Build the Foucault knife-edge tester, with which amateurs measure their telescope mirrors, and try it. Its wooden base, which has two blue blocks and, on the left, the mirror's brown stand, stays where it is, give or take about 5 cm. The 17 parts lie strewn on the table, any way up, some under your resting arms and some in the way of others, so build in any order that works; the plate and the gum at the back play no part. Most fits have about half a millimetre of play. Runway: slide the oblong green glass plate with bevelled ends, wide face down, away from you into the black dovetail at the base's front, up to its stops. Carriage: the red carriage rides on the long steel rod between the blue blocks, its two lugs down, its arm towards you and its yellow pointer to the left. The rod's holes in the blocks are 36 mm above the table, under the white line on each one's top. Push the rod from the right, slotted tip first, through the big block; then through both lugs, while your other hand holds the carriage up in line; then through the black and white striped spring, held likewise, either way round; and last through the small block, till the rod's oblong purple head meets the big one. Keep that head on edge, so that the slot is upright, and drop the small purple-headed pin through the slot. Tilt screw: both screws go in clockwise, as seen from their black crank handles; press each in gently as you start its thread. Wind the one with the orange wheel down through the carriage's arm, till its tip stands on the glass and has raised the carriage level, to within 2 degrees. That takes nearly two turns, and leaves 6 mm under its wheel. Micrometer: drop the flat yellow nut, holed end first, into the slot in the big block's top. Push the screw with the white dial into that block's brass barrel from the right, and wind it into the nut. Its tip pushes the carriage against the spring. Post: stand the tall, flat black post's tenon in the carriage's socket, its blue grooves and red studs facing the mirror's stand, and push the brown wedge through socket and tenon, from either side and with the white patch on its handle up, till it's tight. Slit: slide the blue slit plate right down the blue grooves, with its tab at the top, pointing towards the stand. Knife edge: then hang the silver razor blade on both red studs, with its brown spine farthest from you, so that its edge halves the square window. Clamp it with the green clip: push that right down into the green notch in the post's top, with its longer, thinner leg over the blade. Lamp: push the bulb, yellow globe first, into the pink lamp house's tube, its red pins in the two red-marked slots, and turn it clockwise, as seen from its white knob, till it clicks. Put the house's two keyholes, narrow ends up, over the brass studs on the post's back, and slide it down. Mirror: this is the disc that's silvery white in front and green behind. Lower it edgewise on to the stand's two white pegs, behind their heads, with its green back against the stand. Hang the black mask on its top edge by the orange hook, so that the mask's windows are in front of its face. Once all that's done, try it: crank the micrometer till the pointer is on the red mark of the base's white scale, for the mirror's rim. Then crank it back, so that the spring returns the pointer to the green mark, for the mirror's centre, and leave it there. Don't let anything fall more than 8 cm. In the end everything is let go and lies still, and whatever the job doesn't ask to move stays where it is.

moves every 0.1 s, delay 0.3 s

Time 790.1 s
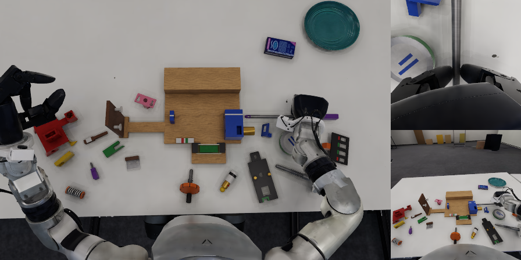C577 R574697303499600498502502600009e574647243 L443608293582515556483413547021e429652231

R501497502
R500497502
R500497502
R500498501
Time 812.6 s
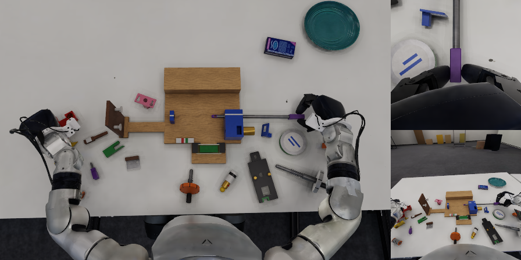C577 R577696303449586500501500600013e575650240 L404695292496600494449503586020e433654236

L515436513504511499490
L523434517505516498490
L532435522506522498490
L537438524507525498490
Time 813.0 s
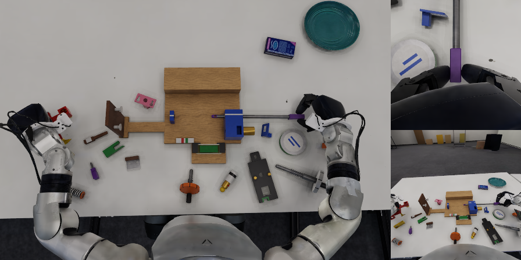C577 R577696303449586500501500600013e575650240 L405681293498600494452504588020e430647235

L544444524508528499490
L548447524509531500490
L555453523509534500490
L559458522509536500490
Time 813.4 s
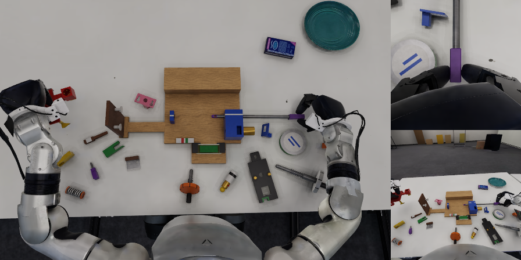C577 R577696303449586500501500600013e575650240 L416659301499600502476498597020e429638236

L563468517508537500490
L565473514507537500490
L566480508506538501490
L565484504506539501490
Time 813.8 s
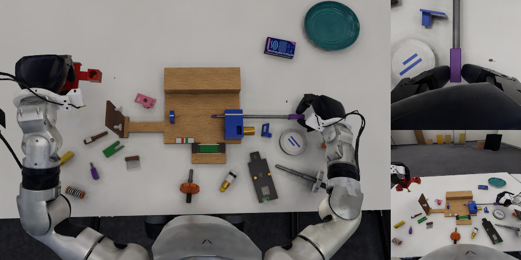C577 R577696303449586500501500600013e575650240 L435643308502599512517487598020e431634241

L563494498505539502490
L562499495505539503490
L559508489504539503490
L557513486504539503490
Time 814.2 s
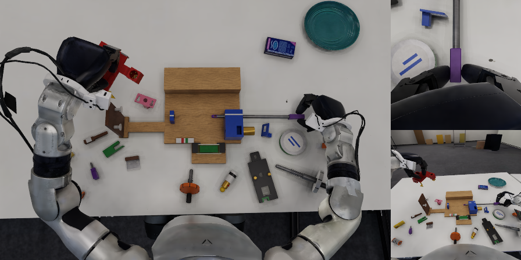C577 R577696303449586500501500600013e575650240 L458638310507598516559483579020e436633247

L553524481503539503490
L550533478502539503490
L543544477499535504490
L536554477496531505490
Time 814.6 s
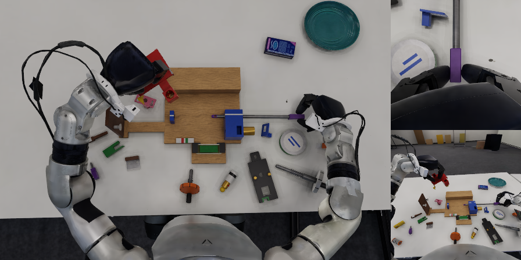C577 R577696303449586500501500600013e575650240 L478643306510598515589484543020e442635252

L526557480493522506490
L520556484492515506490
L513545490494508506490
L509535494495503504490
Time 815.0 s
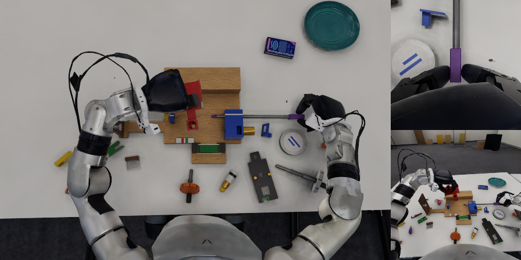C577 R577696303449586500501500600013e575650240 L492661298509599508599490505020e448641256

L505524497497501503490
L506519498498500501490
L505515499499500501490
L505513500
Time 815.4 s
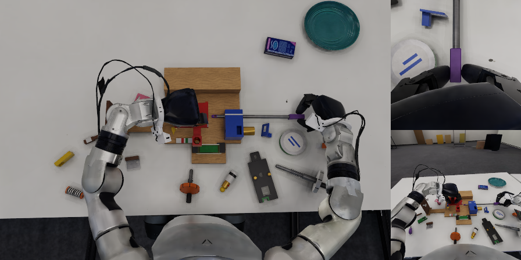C577 R577696303449586500501500600013e575650240 L495677293502600499600498496020e452647256

L505506500
L505501500
L505497500
L506496500
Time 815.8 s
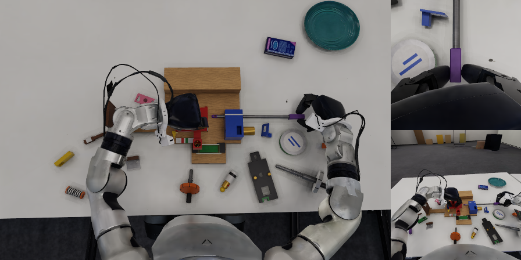C577 R577696303449586500501500600013e575650240 L495684293498600497600501496020e453650256

L506496500
L505496500
L504496500
L503496501
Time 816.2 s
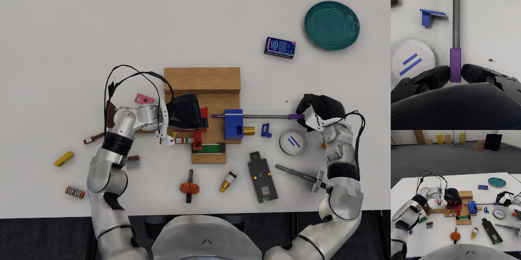C577 R577696303449586500501500600013e575650240 L496685293498600497600501497020e453650256

L502497500
hold
hold
hold
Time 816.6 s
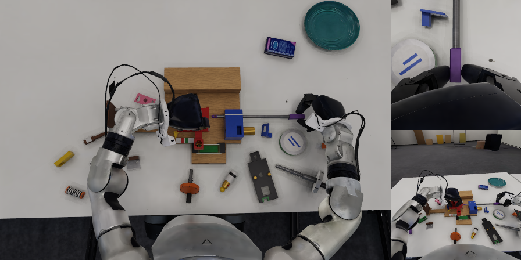C577 R577696303449586500501500600013e575650240 L496684293500600497600500496020e453650256

hold
L500504500499499501490
L501506500
L501509500
L501511499499500502490
L500512499499500503490
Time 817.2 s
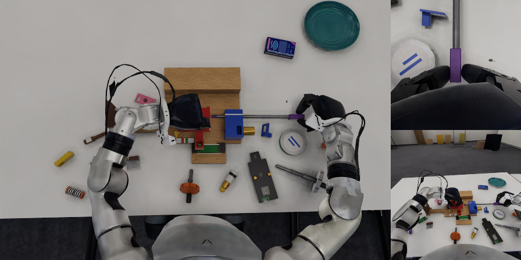C577 R577696303449586500501500600013e575650240 L497684293500600497600500496020e454650256

L500512499498500503490
L499509499
L498506500
L498503500
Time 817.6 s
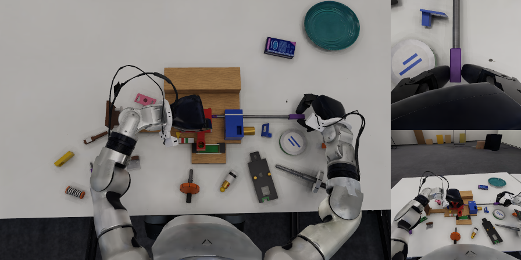C577 R577696303449586500501500600013e575650240 L498686292499600496600500495020e455651257

L498503500
L499502500
L499502500
L499502500
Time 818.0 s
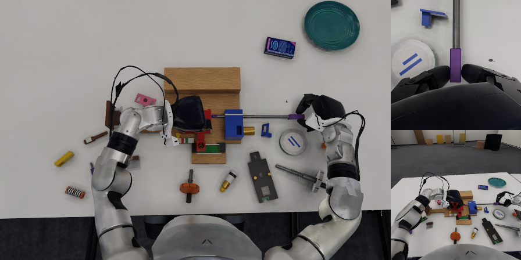C577 R577696303449586500501500600013e575650240 L498688292498600495600501496020e455651257

hold
hold
L502500500
L503500500
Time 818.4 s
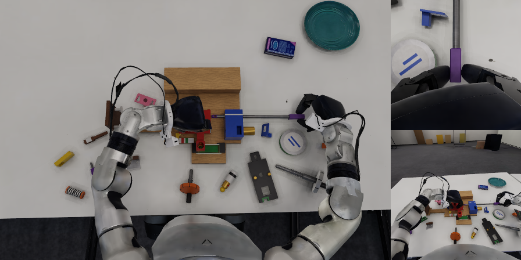C577 R577696303449586500501500600013e575650240 L498688292498600495600502496020e455651257

L503500500
L503500500501499500490
L504500500
L505500500
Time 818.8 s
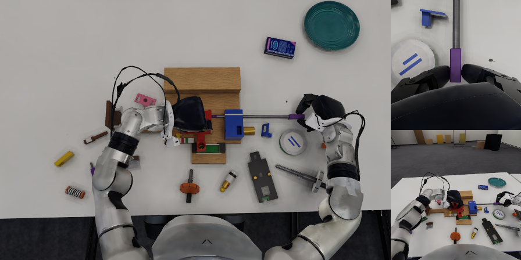C577 R577696303449586500501500600013e575650240 L498688292498600495600502495020e456651257

L504500500
L504500500501500500490
L505500500
L508500500
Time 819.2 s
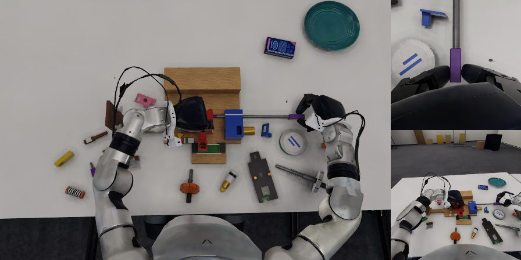C577 R577696303449586500501500600013e575650240 L499688292498600496600502496020e456652257

L500500500
L500500500
hold
hold
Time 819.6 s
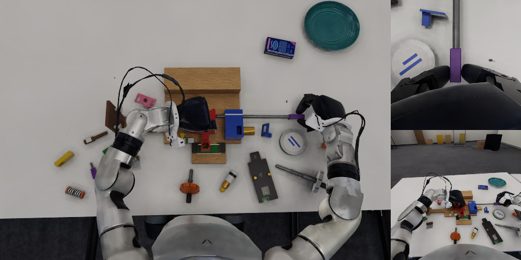C577 R577696303449586500501500600013e575650240 L501688292498600496600502496020e457652257

hold
hold
L503500500
L506500500
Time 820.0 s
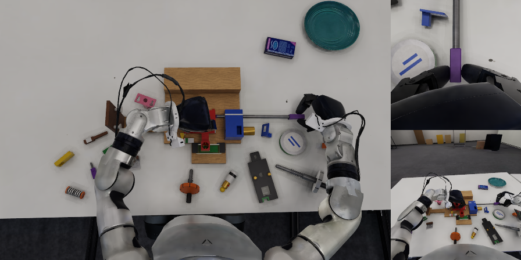C577 R577696303449586500501500600013e575650240 L501688292498600497600502496020e457652257

L506500500
L506500500
L507499500
L506499500
L506499501
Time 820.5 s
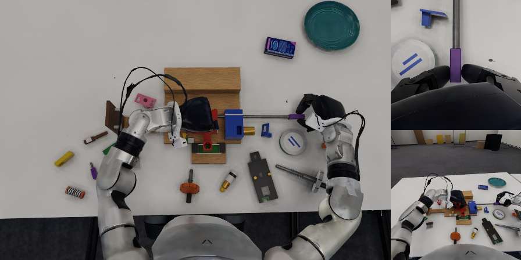C577 R577696303449586500501500600013e575650240 L503688292498600496600502496020e458652257

L508498501
L506499501
L506499501
L507499501
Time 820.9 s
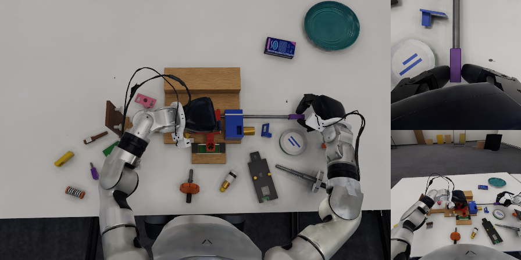C577 R577696303449586500501500600013e575650240 L505689292498600496600502496020e459653257

L506499501
L503499501
hold
hold
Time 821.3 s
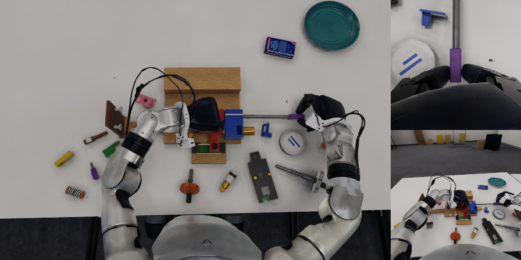C577 R577696303449586500501500600013e575650240 L507689292498600496600502496020e460653257

hold
hold
hold
L500499501499500500490
L500498501497501500490
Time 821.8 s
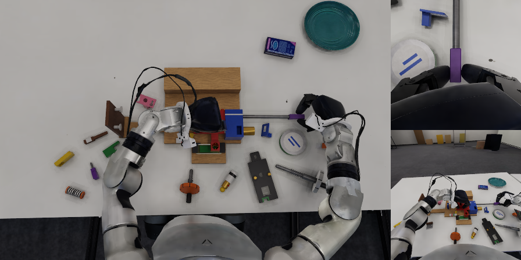C577 R577696303449586500501500600013e575650240 L508689292497600496600502496020e461653258

hold
hold
hold
hold
L501500499500499498490
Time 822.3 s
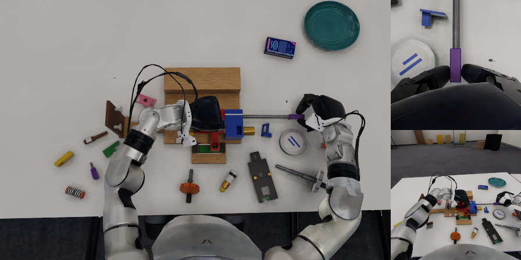C577 R577696303449586500501500600013e575650240 L508688292496600495600503495020e462652258

hold
hold
hold
hold
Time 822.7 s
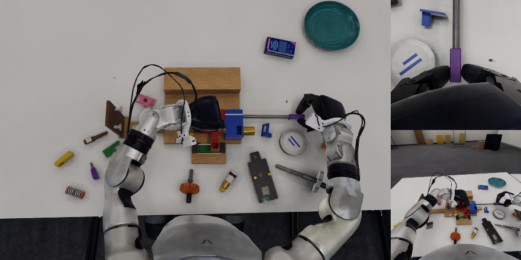C577 R577696303449586500501500600013e575650240 L508688292497600494600503496020e462652258

hold
R500500501503500500491
R499499502507500500491
R497499502508500500491
R495499502507500500491
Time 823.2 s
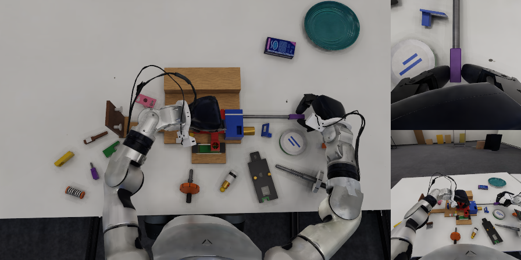C577 R577696303449586500501500600013e575650240 L508688292498600494600502496020e462652258

R492499502505500500491
R489498502
R489498502
R488499502
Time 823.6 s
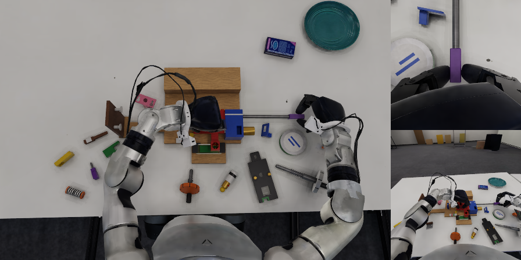C577 R577696303451587507502493600013e576651239 L508688292498600494600502496020e462652258

R492499501
R494498501
R494498501
R494498501
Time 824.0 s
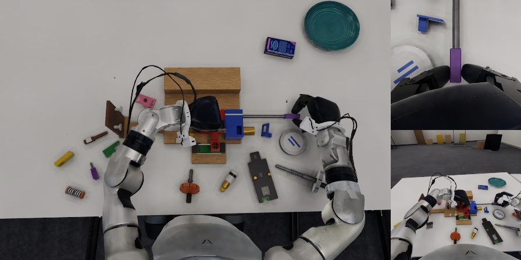C577 R573696303450586507501492600013e577650238 L508688292498600494600502496020e462652258

R495498501
R493498501
R491498501
R490498501
